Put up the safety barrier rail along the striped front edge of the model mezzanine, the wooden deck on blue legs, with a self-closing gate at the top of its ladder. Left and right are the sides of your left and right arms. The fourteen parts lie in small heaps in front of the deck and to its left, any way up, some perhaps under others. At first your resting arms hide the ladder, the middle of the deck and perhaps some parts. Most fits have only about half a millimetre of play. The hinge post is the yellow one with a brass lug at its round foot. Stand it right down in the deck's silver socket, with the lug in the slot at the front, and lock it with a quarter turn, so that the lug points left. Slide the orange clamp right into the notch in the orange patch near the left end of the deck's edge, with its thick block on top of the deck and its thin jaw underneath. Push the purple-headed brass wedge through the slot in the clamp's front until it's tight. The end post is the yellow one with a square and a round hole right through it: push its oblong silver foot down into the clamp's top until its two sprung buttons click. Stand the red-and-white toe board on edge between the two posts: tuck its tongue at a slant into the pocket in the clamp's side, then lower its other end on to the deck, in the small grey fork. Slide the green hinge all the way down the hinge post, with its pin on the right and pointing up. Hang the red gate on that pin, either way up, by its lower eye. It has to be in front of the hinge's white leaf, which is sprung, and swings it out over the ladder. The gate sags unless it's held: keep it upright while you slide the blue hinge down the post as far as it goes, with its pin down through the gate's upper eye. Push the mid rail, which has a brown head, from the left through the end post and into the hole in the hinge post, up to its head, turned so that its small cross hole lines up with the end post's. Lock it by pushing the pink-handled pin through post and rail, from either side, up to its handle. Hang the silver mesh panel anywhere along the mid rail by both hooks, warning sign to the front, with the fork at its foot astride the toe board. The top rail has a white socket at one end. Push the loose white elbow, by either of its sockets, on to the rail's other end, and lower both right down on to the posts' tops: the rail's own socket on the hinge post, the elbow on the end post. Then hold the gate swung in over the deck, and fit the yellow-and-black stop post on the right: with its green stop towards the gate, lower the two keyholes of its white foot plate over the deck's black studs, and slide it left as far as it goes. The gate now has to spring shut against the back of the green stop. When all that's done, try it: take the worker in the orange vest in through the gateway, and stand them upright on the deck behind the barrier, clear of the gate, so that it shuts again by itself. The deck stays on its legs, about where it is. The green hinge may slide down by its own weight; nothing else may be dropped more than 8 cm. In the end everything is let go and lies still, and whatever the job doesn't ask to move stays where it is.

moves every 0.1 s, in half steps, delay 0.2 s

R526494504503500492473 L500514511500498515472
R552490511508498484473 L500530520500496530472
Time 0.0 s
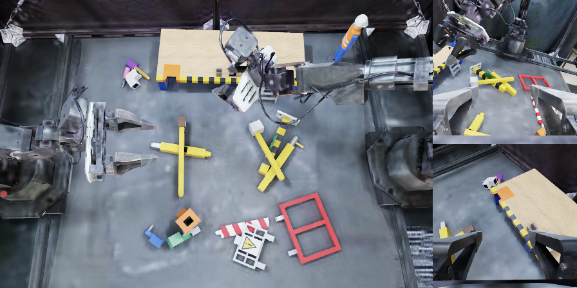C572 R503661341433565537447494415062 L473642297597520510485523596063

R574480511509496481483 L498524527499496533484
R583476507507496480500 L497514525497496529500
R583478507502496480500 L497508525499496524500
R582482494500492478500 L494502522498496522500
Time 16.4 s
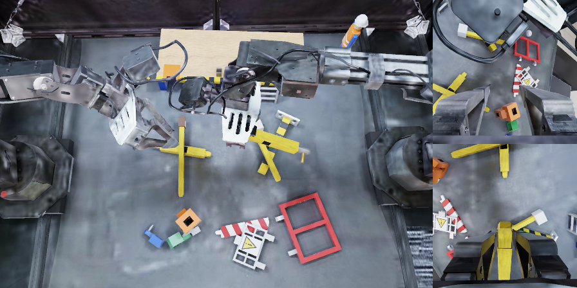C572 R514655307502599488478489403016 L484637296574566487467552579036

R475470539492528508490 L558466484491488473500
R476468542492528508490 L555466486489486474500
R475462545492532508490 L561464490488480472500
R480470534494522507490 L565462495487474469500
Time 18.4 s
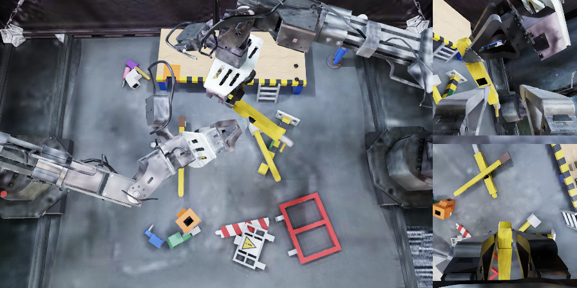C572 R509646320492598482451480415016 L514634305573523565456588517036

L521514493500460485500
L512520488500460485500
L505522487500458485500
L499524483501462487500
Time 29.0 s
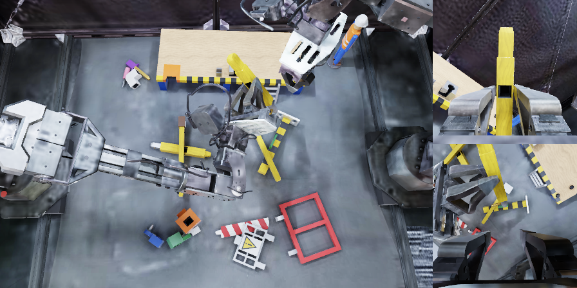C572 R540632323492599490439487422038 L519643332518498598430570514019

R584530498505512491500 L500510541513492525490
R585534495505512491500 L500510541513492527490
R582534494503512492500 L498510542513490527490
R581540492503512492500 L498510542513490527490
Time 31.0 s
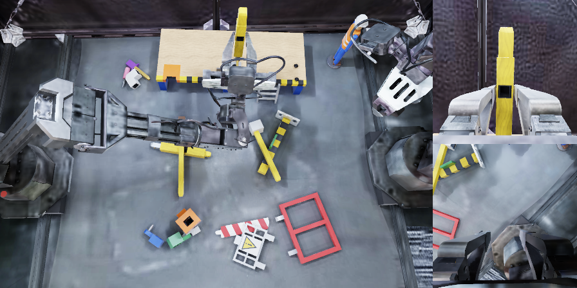C572 R585646317497600501425498434038 L514641359504475597400503505019

R503504501 L500530506
L500526506
L500522506
L500518506
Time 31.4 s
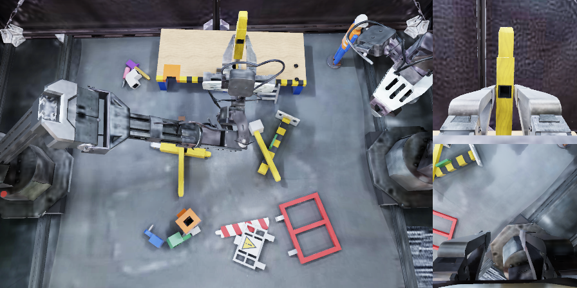C572 R585647317499600500424500435038 L514643359505475597400502505019

L500518506
L502512506
L502506504
hold
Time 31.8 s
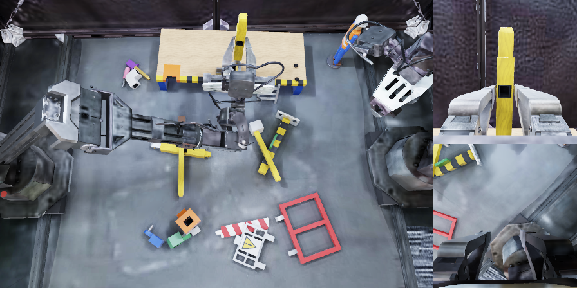C572 R585647317500600500424500435038 L514645359505475597400502505019

hold
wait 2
L498504501
L496510502
L494514500
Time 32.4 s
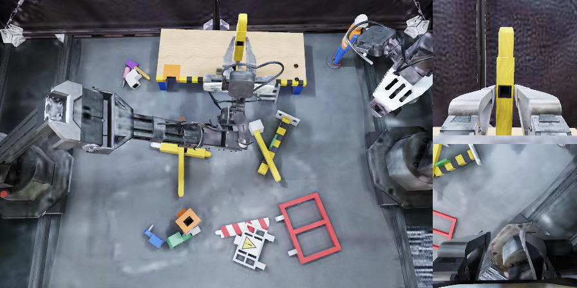C572 R585647317500600500424500435038 L514646360504475597400502505019

L492518501
L494516500
L496516500
L496510500
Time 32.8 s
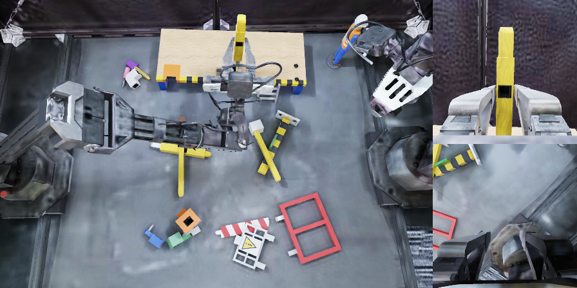C572 R585647317500600500424500435038 L514647360504474597400504505019

L494510500
L496510500
L496508500
L496506502
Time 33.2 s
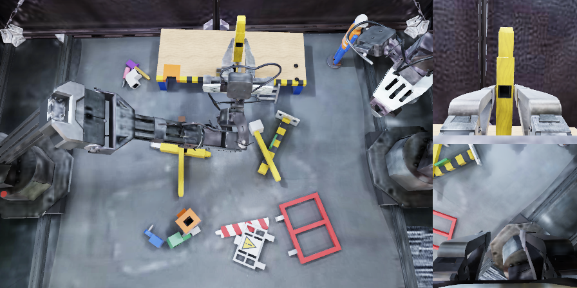C572 R585647317500600500424500435038 L514648360504474597400504505019

L498504501
hold
hold
hold
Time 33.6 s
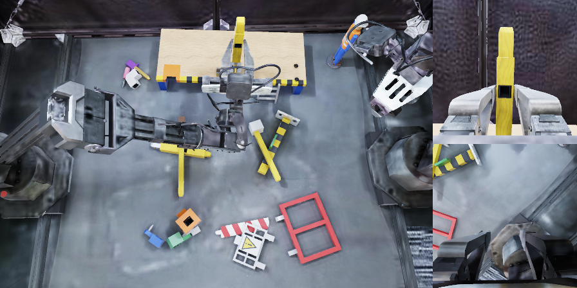C572 R585647317500600500424500435038 L514649360504475597400503505019

L499502498497502499490
L500502500
L502500499
L499498498
hold
L500498500
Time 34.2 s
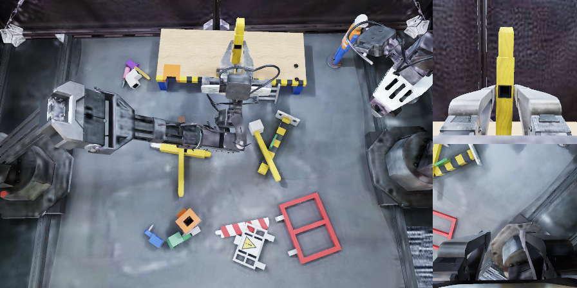C572 R585647317500600500424500435038 L514650360505476597400502506019

L500500500
hold
L501502497
L501506497
L500510500
L500516500
L500518500
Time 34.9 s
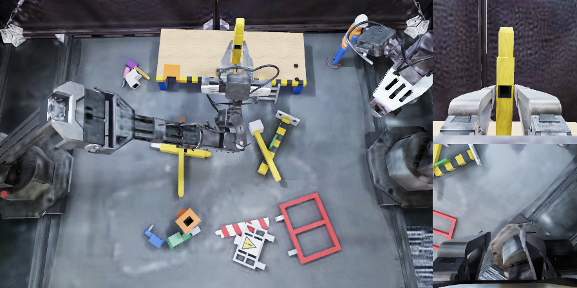C572 R585647317500600500424500435038 L513650360505476597400503506019

L500520500
L501518497
L502518499
L500520500
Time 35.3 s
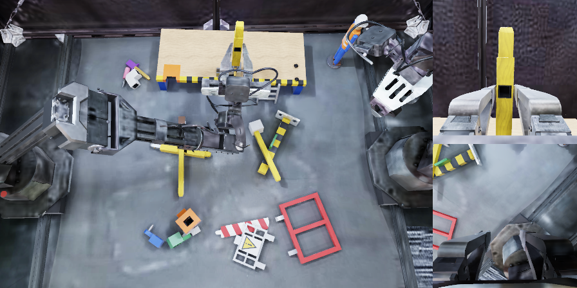C572 R585647317500600500424500435038 L514652360505476597400503506019

L499518498
L498516501
L499518498
L502518499
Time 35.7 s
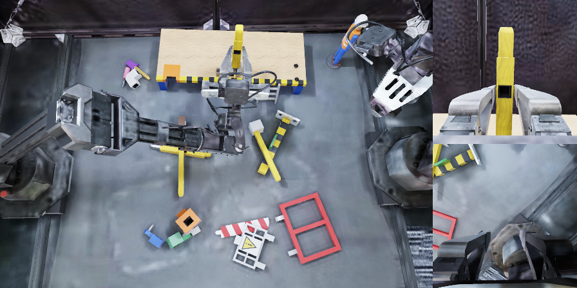C572 R585647317500600500424500435038 L514655360506475597400503507019

L500512500
L502506499
hold
hold
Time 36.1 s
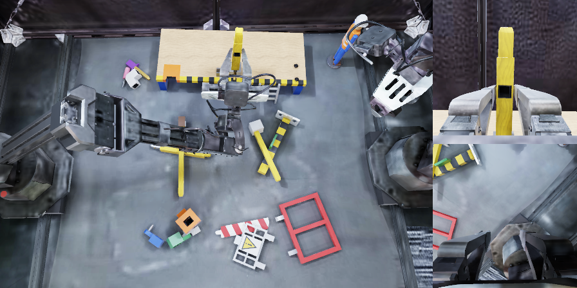C572 R585647317500600500424500435038 L514657360506476597400503507019

hold
hold
hold
hold
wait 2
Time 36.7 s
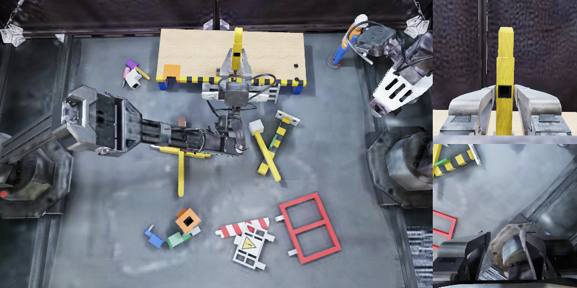C572 R585647317500600500424500435038 L513657360505475597400503506019

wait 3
L502502499498518501490
L503502497499532503490
L503502497498542501490
L503502497498546501490
L503500497498546501490
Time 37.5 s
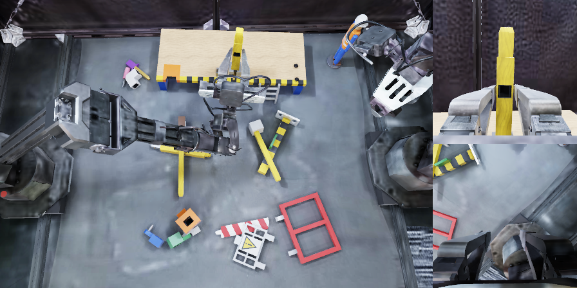C572 R585647317500600500424500435038 L514657360515475596401503516019

L503502497499546503490
L502500495499546503490
L500502496499546503490
L500502496500546504490
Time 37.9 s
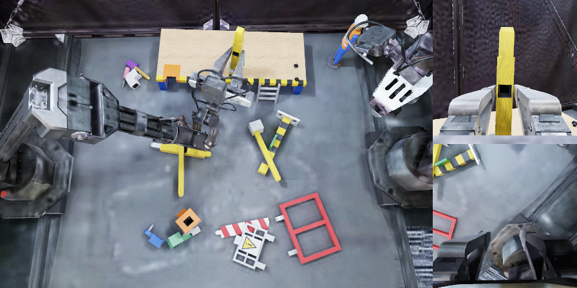C572 R585647317500600500424500435038 L514657360539474588409504542019

L498500496500546504490
L498500496499544503490
L498500496500544504490
L498500494502544504490
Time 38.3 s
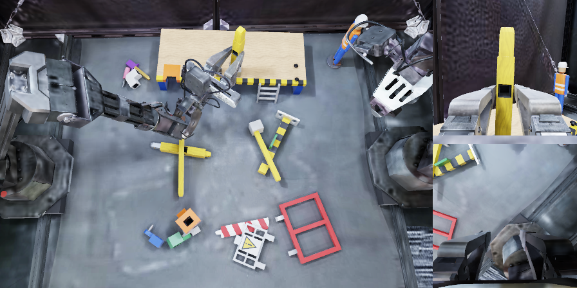C572 R585647317500600500424500435038 L515657360561474575424504564019

L498500494502546504490
L497498497502546504490
L496498495502546504490
L496498495503544503490
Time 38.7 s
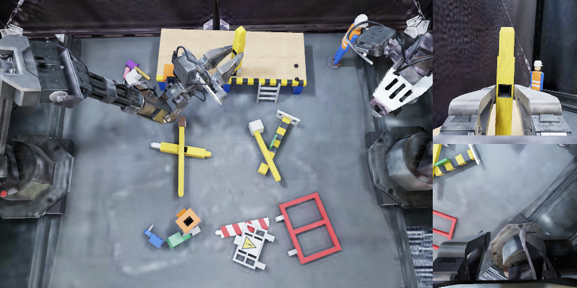C572 R585647317500600500424500435038 L515657359579474555443504582019

L496498495503542503490
L495500498503542501490
L495498498503544501490
L496500500503544501490
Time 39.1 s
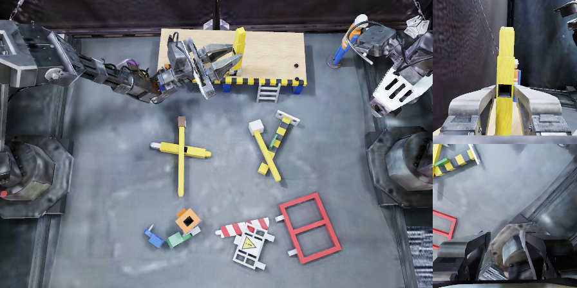C572 R585647317500600500424500435038 L515657359591475532467503595019

L496498500502542499490
L494500500502542499490
L494498500502542499490
L496500502502528499490
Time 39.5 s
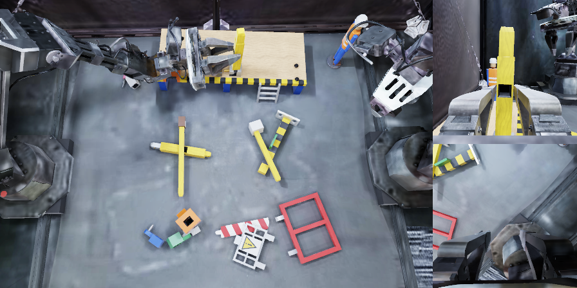C572 R585647317500600500424500435038 L515657358597475507494502600019

L496500502502512499490
L500500500500500500490
L500500500500500500490
hold
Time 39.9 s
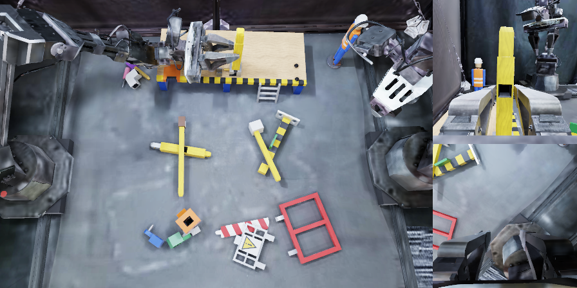C572 R585647317500600500424500435038 L515657358596475492509502600019

hold
L500500500500500500524
L500500500500500500524
L500498500500500500519
L500494500
L500494500
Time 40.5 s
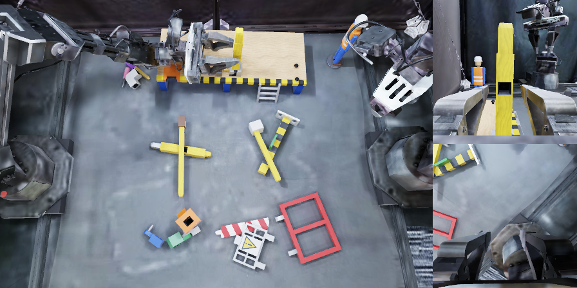C572 R585647317500600500424500435038 L515658358597476492509502600040

L500494500
L500494500
L500494500
L500494500
L500494500
L500496500
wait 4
L480498500
L461498499
L444500491504496505500
L439498484508490510500
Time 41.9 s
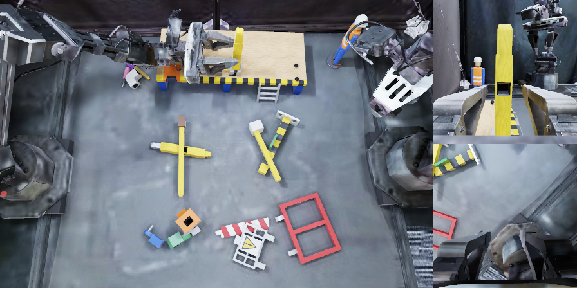C572 R585647317500600500424500435038 L514658357597475492509502600041

L444498458513486521500
L448500437516484528500
L462502451512488523500
L464510444509492522500
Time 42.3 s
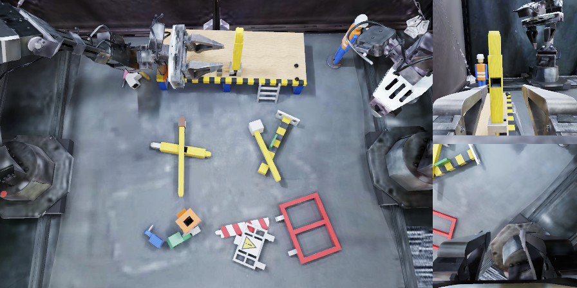C572 R585647317500600500424500435038 L504657354598483497502496600041

L453516439511492526500
L450516438511490526500
L447522435512492528500
L446530432512494530500
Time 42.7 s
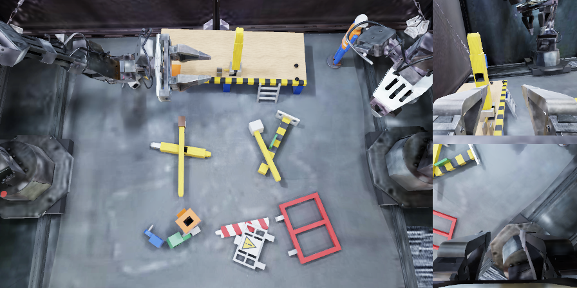C572 R585647317500600500424500435038 L497657346600496503496488599041

L447534435510496528500
L459542439512496534521
L471552441512496540521
L488554440514500544512
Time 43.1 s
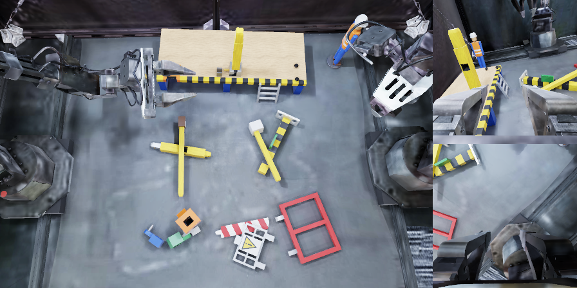C572 R585647317500600500424500435038 L489659336599510508494478597046

L499554446512500545500
L500552448513502547500
L499546446511502547500
L494538444511502547500
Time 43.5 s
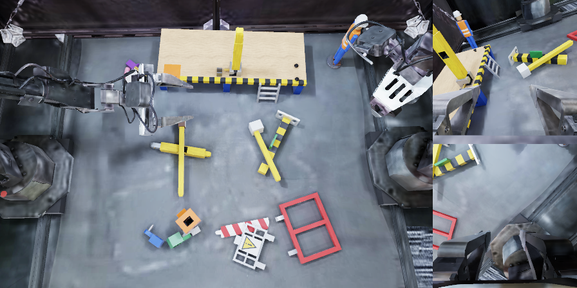C572 R585647317500600500424500435038 L488665327594532511499468595061

L491530443512502545500
L481526439510504546500
L472522434508506546500
L461518432508508546500
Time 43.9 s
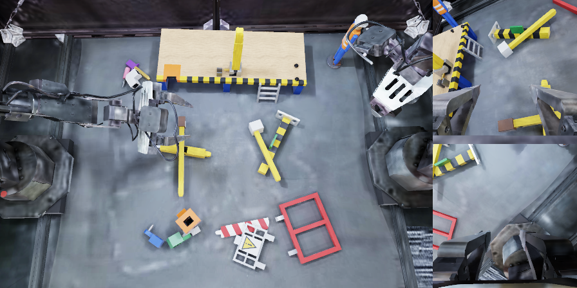C572 R585647317500600500424500435038 L486671317582556514510463592061

L456514430508510544500
L468510450504508531500
L468506450504508531500
L462504444505508537500
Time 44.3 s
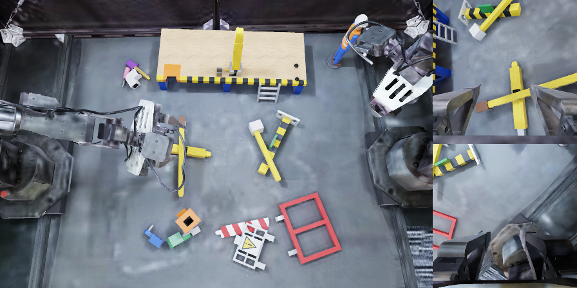C572 R585647317500600500424500435038 L480672305566574513523463590061

L472504453503508529500
L491502452503512529500
L505498450504514535500
L523504436504518542500
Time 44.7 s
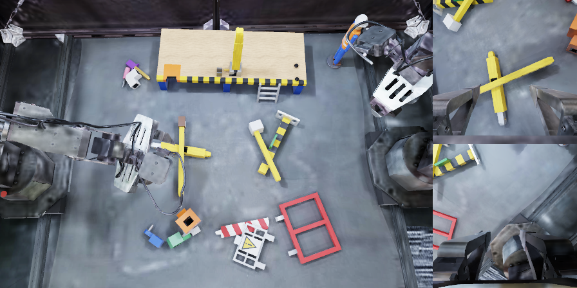C572 R585647317500600500424500435038 L474672297553584512533467588061

L537508428502520542500
L530510448502516532500
L530512446502516530500
L531514439500518532500
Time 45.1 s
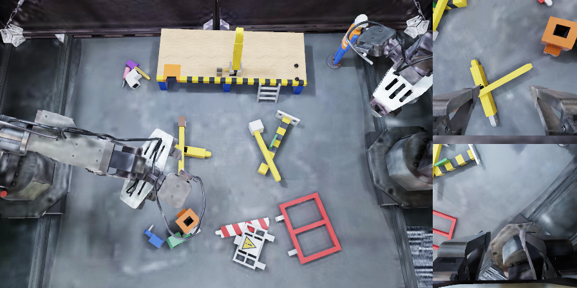C572 R585647317500600500424500435038 L478670286537593508548474584061

L525514446499516529500
L520514440499518529500
L519514436498520531500
L515514442500518526500
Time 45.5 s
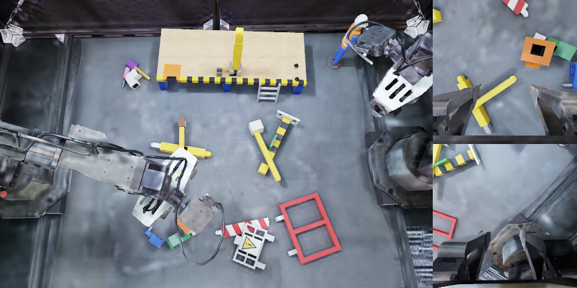C572 R585647317500600500424500435038 L483670277522597504559483579061

L510516446498518522500
L509516453498516520500
L506518456500514520500
L504518464501512517500
